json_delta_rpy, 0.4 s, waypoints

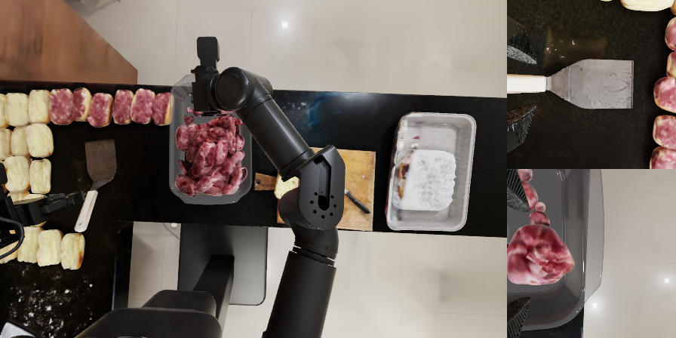R 595 -66 97, 29 1 -96, 5 -100 0, 95. L 273 360 143, 24 4 -97, 17 -98 0, 51. Camera 336 -182 803, 5 1 -100, 4 -100 0

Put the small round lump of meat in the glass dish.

{"right": {"position": {"x": -5.0, "y": -0.2, "z": 30.0}, "rotation": {"roll": 0.2, "pitch": 0.1, "yaw": 0.2}}, "left": {"position": {"x": -0.6, "y": -0.9, "z": -1.0}, "grip": 0.55}}
